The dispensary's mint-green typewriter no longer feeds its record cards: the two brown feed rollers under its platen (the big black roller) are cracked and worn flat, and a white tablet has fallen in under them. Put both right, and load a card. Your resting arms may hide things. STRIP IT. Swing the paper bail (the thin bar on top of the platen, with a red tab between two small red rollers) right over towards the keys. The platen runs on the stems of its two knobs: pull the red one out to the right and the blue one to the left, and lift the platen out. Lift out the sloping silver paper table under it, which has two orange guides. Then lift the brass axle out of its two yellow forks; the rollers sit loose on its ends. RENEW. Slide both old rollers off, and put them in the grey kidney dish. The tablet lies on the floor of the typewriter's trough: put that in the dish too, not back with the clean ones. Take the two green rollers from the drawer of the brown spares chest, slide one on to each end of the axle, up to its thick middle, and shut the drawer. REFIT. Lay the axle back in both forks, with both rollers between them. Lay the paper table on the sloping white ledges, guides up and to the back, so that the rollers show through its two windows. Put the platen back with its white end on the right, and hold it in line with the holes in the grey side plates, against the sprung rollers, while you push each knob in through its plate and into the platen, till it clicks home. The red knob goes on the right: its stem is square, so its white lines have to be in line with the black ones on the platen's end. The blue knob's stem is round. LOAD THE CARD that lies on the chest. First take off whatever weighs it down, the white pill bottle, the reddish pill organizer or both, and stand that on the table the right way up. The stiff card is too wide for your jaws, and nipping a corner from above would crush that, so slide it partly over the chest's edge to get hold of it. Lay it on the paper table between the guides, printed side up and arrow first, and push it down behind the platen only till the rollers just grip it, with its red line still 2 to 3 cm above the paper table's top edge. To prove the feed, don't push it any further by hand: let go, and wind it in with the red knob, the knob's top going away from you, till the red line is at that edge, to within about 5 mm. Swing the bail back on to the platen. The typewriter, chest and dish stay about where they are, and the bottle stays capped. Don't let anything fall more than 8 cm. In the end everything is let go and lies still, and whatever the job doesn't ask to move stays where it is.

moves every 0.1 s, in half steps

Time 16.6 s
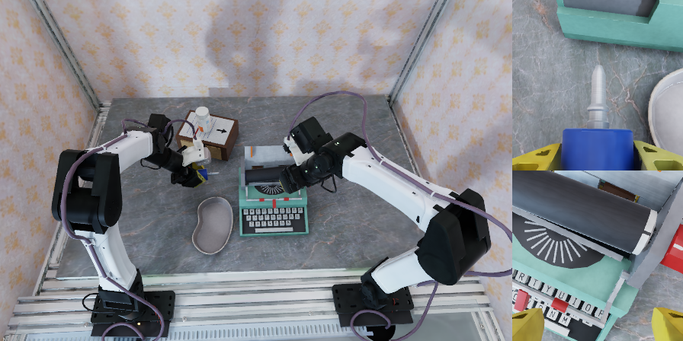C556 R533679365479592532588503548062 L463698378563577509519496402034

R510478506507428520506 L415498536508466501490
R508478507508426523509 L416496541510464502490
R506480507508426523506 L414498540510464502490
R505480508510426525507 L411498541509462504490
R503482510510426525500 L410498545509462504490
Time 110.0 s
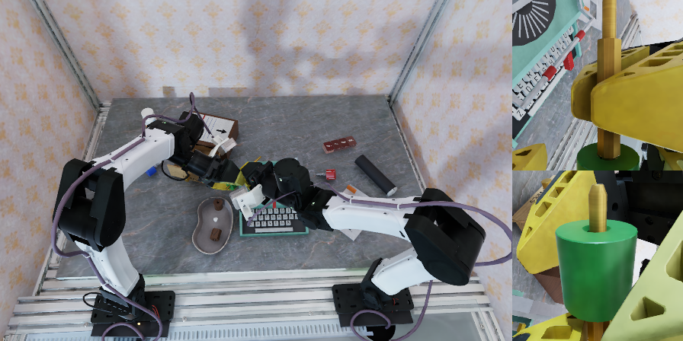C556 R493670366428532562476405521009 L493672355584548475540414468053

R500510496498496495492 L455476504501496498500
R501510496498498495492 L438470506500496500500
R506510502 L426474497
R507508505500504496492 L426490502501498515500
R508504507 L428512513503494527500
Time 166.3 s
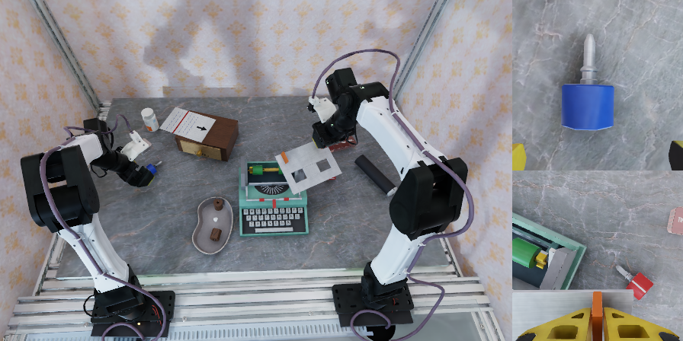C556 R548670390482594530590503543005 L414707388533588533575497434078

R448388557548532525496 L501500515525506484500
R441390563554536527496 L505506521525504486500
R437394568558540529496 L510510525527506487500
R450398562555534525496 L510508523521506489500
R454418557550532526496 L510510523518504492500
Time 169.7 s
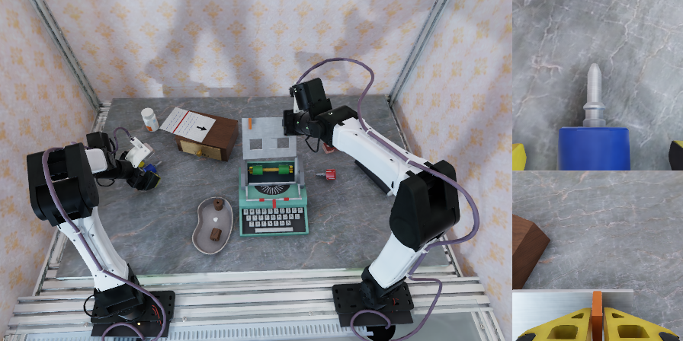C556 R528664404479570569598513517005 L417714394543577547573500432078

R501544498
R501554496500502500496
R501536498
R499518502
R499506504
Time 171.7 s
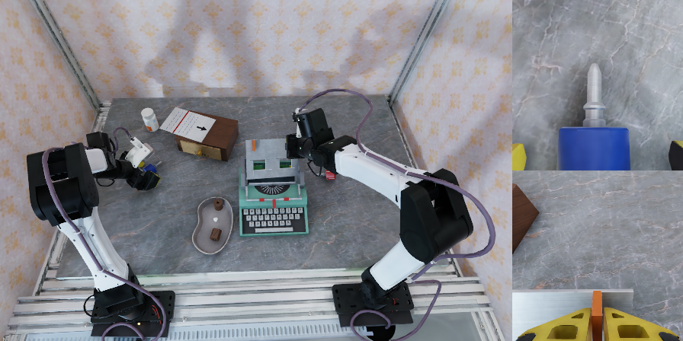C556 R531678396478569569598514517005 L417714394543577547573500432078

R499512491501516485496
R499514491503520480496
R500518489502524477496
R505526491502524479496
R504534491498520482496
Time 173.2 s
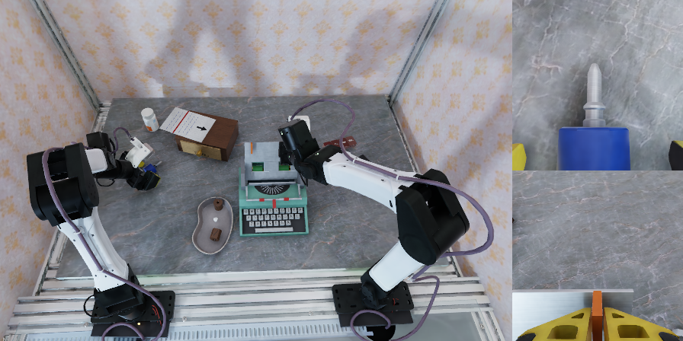C556 R530679393496565576600502503005 L417714394543577547573500432078

R499540497491502495496
R499540497491502495496
R500536496493502495496
R501524496495502496496
R501512498
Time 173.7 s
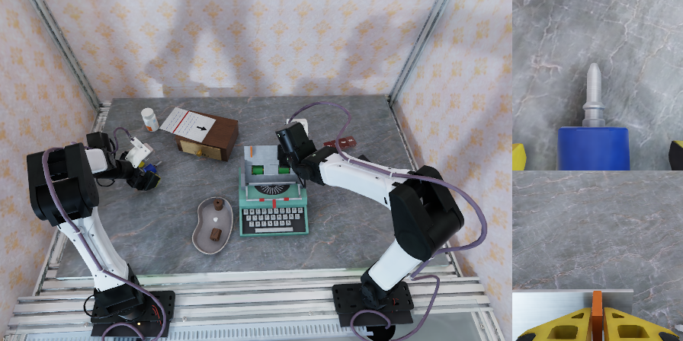C556 R530682393498567574600500503005 L417714394543577546573500432078

R503510499
R501510498
R501510498
R503510499
R501510498
R503510499
R501510498
R501510498
R501508498
R501508498
R501508498
R501508498
R501508498
R501508498498500499528
R501508498499500497528
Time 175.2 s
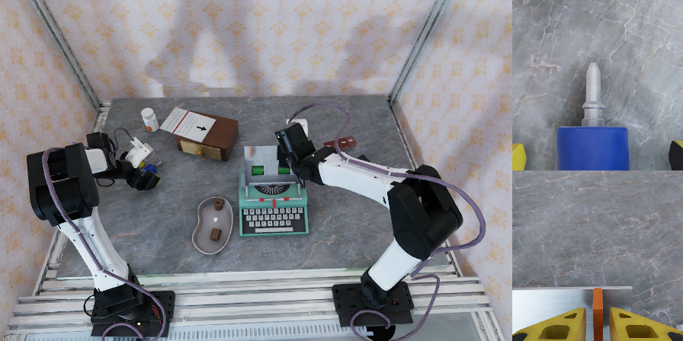C556 R530684393498567574600500502021 L417714394543577546573500432078

R501506498499500497520
R503494497
R503488497
R501490496
R502468488
R502446479
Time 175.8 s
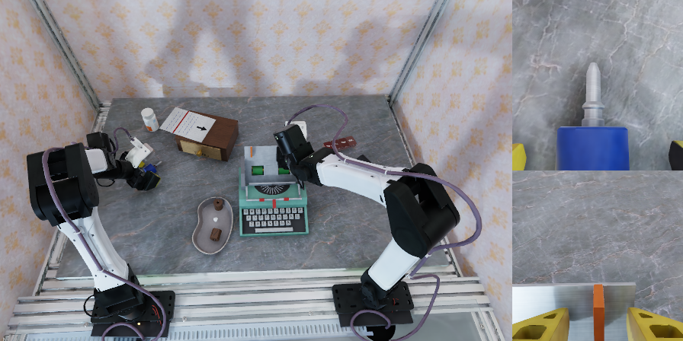C556 R530685393499568573600499502031 L417714394543577546573500432078

R523430468496496499500
R543412467494494500500
R568434475490490498513
R580466481484484498513
R587504480479480494507
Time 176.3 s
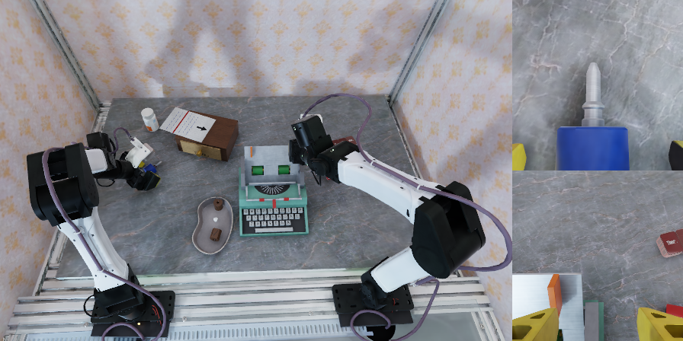C556 R541675390499570572600499503043 L417714394543577546573500432078

R556518477479478494500
R551530468477474493509
R555526470476472495509
R572526470475472497505
R555516474481476499500
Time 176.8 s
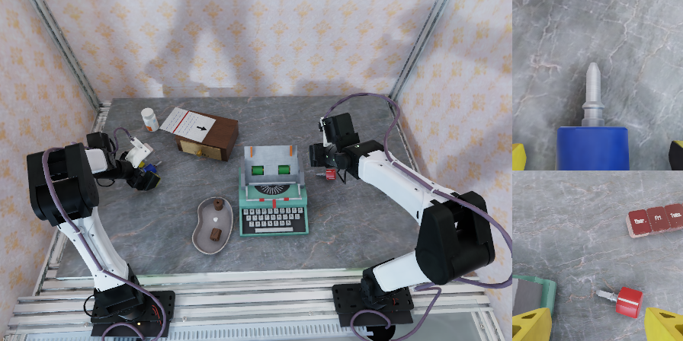C556 R556680388498578563599494509052 L417714394543577546573500432078

R548516471481474499509
R548520469479470498509
R564524467477470500505
R550518470481476499500
R543522467478472500509
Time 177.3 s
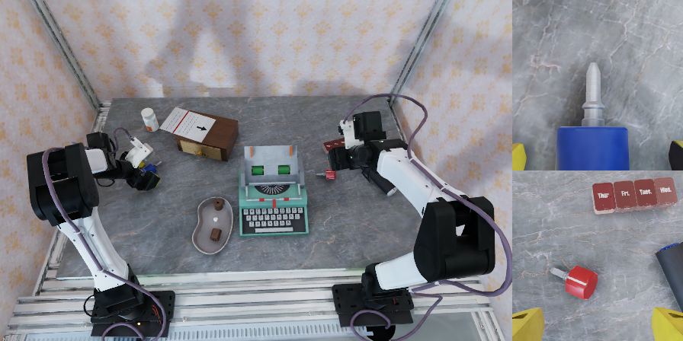C556 R570684386497584555598492518062 L417714394543577546573500432078

R544526468477470500509
R562530468474470501505
R546524475478476502500
R540522479480472503500
R544514485481470504500
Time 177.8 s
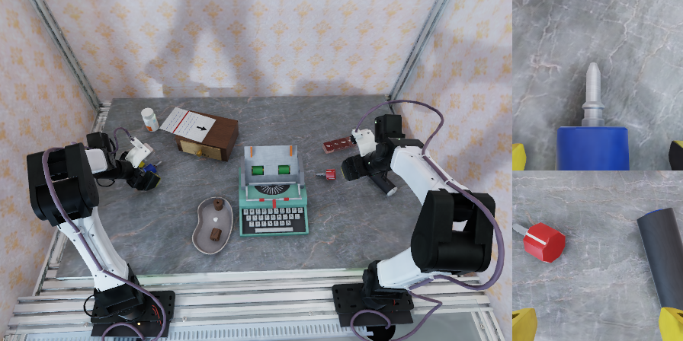C556 R582690381495590543596492528069 L417714394543577546573500432078

R561514487479470505500
R546508487483476504500
R541510483483474506500
R544512480481472505500
R556516483478474507500
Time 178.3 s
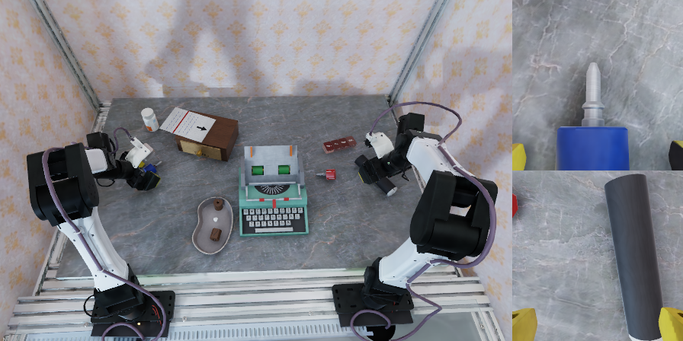C556 R596694380495594533592492538069 L417714394543577546573500432078

R545514483483478506500
R531510480484478509500
R522506481486478509500
R523504485486482509500
R519504484488486510500
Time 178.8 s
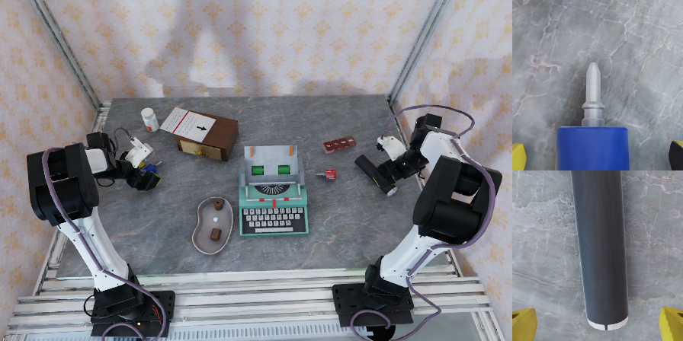C556 R606698379495597525589492546069 L417714394543577546573500432078

R512502485488486510500
R508500484489488511500
R508500486489490511500
R508502486489492511500
R508502486489492511500
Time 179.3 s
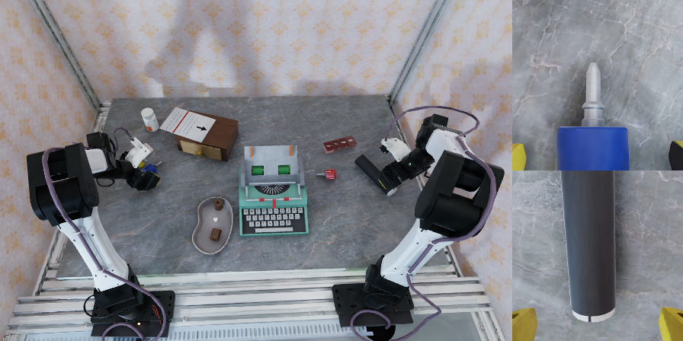C556 R610699378495598521586494550069 L417714394543577546573500432078

R508502486490494509500
R503500486492494510500
R499496487492496510500
R496496488494496510500
R494496487494498510500
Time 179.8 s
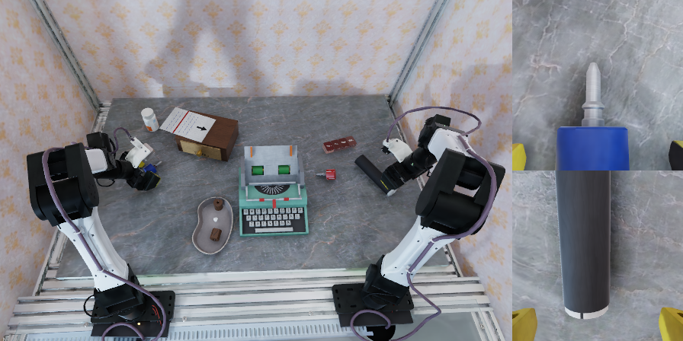C556 R612699378494598520585494552069 L417714394543577546573500432078

R494496487494498510500
R494496487494498510500
R494498489494498510500
R488500491495498509500
R487500495497498507500
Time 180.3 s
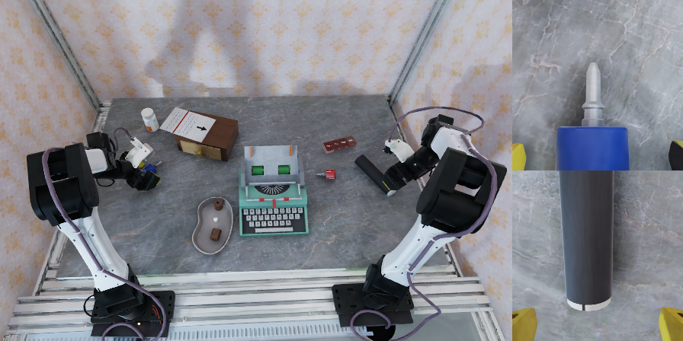C556 R612699377492598517585498552069 L417714394543577546573500432078

R491500496
R496498500
hold
hold
hold
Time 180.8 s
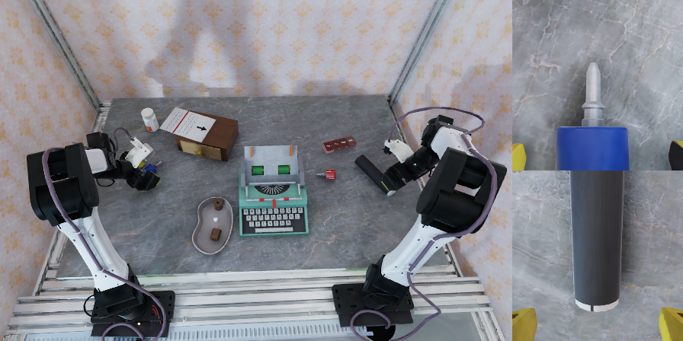C556 R611699376489598517585500553069 L417714394543577546573500432078

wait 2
R488516521500500500492
R476530536500500500492
R473534541501500498495
R477538536
R490534532506504496500
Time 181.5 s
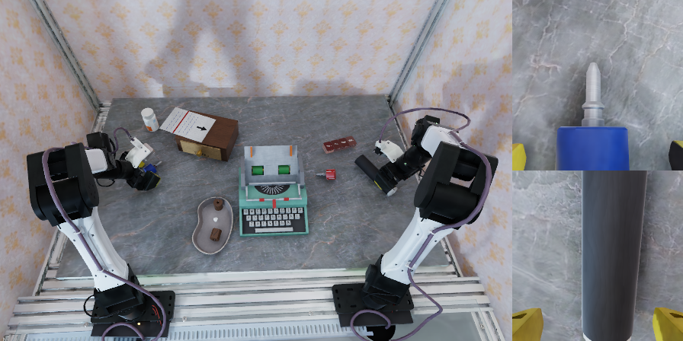C556 R607704380488598514584503555061 L417714394543577546573500432078

R499534525506506496500
R498532516503504497500
R495532509
R494532504
R491536501
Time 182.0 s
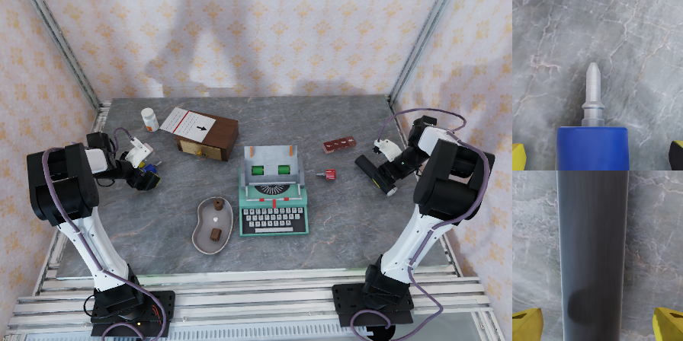C556 R607707383489598517584500554061 L417714394543577546573500432078

R490538498
R490538498
R489536500
R492532499
R491528496
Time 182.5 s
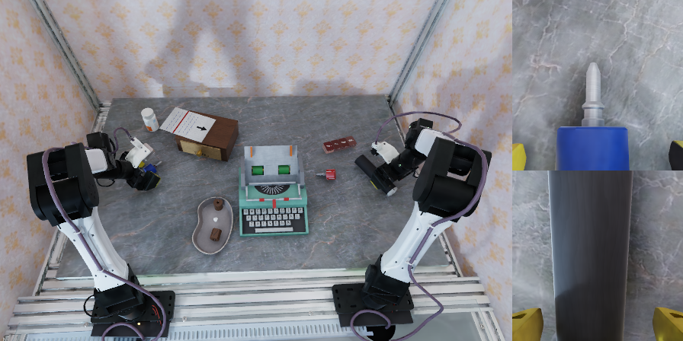C556 R607710384489598517584500554061 L417714394543577546573500432078

R491522495
R492520493
R492520493
R490520492
R492516493
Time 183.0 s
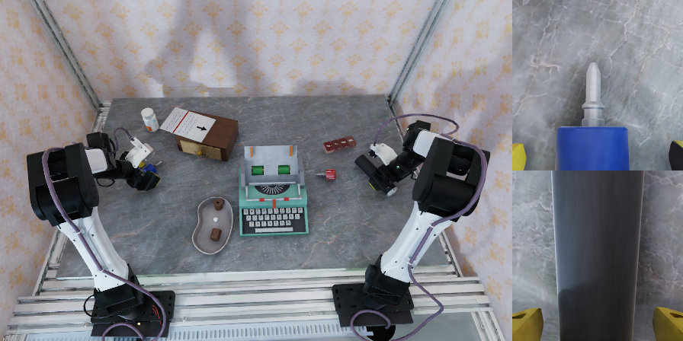C556 R606712383488598517584501554061 L417714394543577546573500432078

R499508497
R504504500
R504502500
R503502497
R503502497
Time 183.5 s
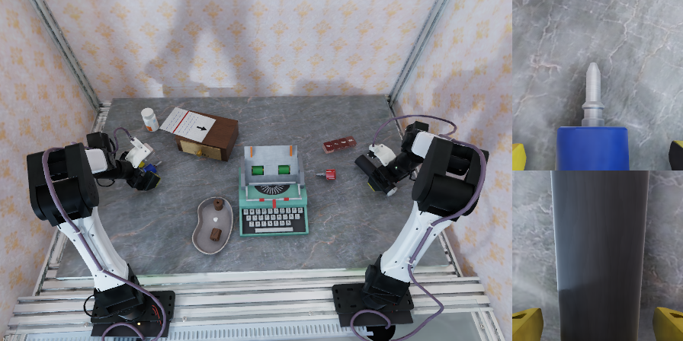C556 R606713383489598517585500553061 L417714394543577546573500432078

hold
hold
hold
hold
R500498500500500500464
R501498498500500500464
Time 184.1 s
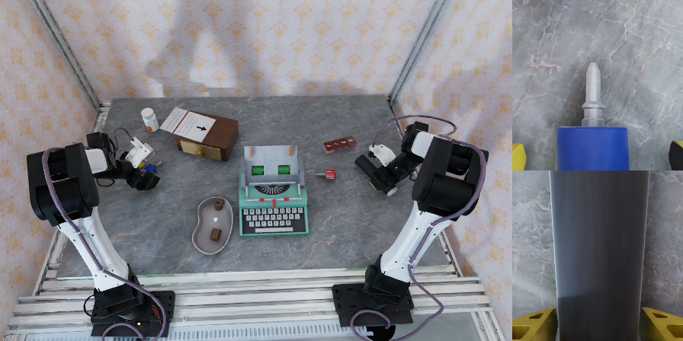C556 R606713383490598517585500553042 L417714394543577546573500432078

R500498500500500500481
R500498500500500500487
R500498500500500500487
R500498500502500501487
R500476500
R500452500
R493422502503498499490
R485394501503496499490
R464362505510486495490
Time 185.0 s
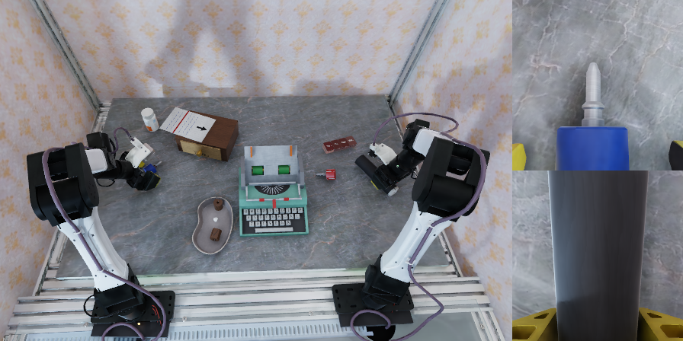C556 R605709382489598513584502554040 L417714394543577546573500432078

R441342508517478494490
R420338501519472495490
R412344496517468494490
R406358489517464494490
R401368485517462494490
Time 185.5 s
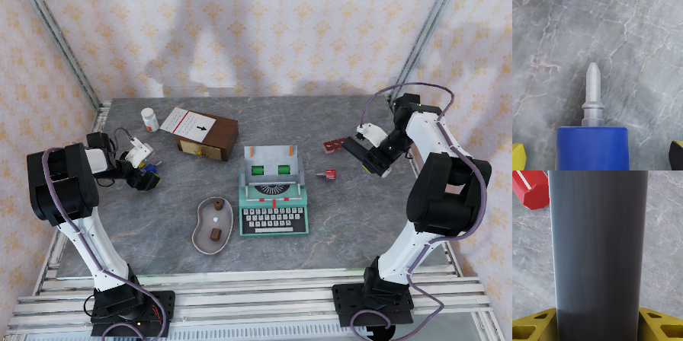C556 R589686383489598519573495568040 L417714394543577546573500432078

R405386485517462494490
R413398486517466494490
R423408490517468494490
R424416490520468493490
R421418493524468494490
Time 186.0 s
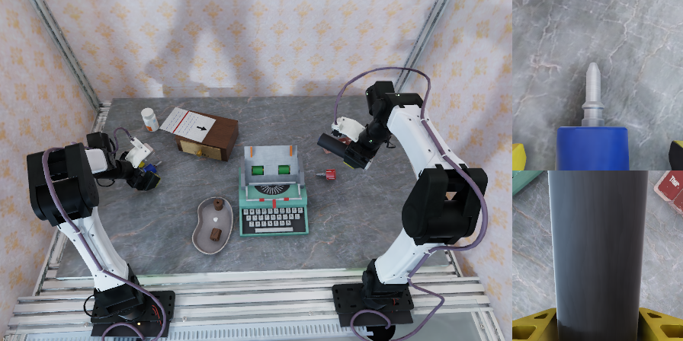C556 R571676381487597520556490583040 L417714394543577546573500432078

R419420493526468495490
R418422496526468495490
R417424498527466496490
R419428499527468496490
R419438499527468497490
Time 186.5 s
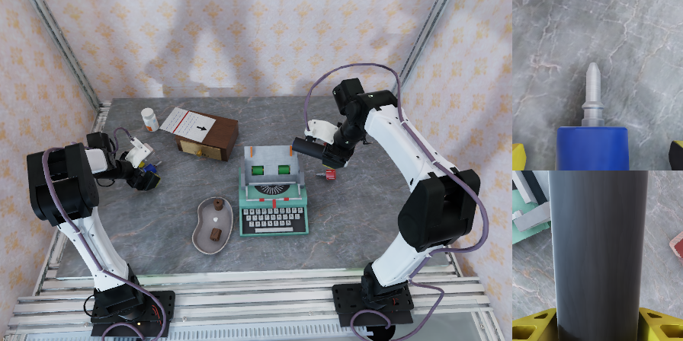C556 R553672379487597521535484592040 L417714394543577546573500432078

R418444503529466498490
R419450505530468499490
R418462512532468501490
R416476517532468501490
R416488517531470503490
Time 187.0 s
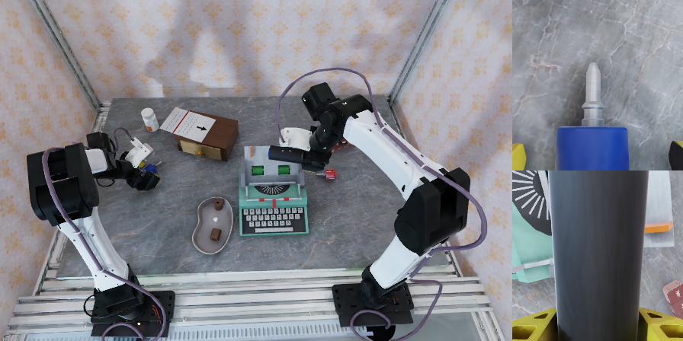C556 R537671376484595526514476596040 L417714394543577546573500432078

R423506516527472502490
R435516518523476502490
R446516522521480502490
R452512524520484503490
R457508522518486503490
